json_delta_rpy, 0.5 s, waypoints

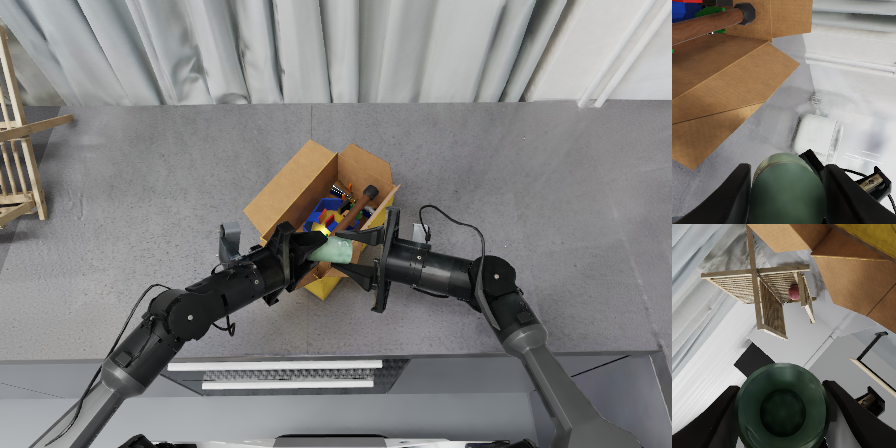R 299 -22 229, 34 92 -21, -74 12 -66, 43. L 296 21 242, 58 -73 -38, 31 -24 92, 36. Camera 6 -14 864, 47 0 -88, 0 -100 0

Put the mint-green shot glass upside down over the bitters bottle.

{"right": {"position": {"x": -19.5, "y": 11.5, "z": 13.6}, "rotation": {"roll": 2.9, "pitch": 0.1, "yaw": 4.2}, "grip": 0.65}, "left": {"position": {"x": 2.6, "y": -0.8, "z": -6.6}, "rotation": {"roll": 0.7, "pitch": 0.7, "yaw": 0.2}, "grip": 0.31}}
